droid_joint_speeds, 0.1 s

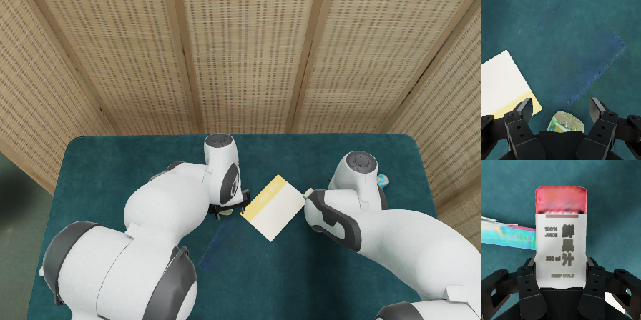R joints 3 -8 -1 -156 -2 144 92, 388 -235 138, -5 -2 -100, -74 68 2, 50. L joints -33 6 13 -142 -14 133 109, 384 85 112, -26 -7 -96, -31 95 1, 70. Camera 38 29 1158, 46 3 -89, 5 -100 -1

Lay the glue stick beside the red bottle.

[-0.02, -0.07, 0.04, -0.07, 0.01, -0.02, 0.26, 0.88, 0.17, 0.01, 0.12, 0.02, 0.01, -0.11, 0.26, 0.18]
